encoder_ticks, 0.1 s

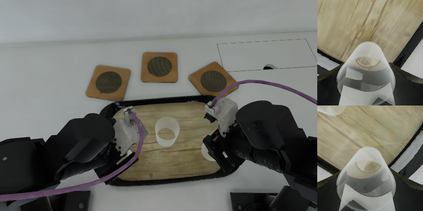R joints 43 54 37 -40 0 0, 160 -161 109, 40 37 -84, 68 -73 0, 67. L joints -56 60 39 -37 0 0, 135 113 106, 30 -45 -84, -83 -56 0, 67. Camera 72 1 576, 40 1 -92, 1 -100 -1
2538,2658,2468,1592,2050,2051,67,1411,2725,2493,1630,2046,2050,67

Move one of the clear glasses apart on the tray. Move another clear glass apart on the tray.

2543,2625,2454,1587,2049,2051,55,1394,2695,2482,1626,2041,2048,57
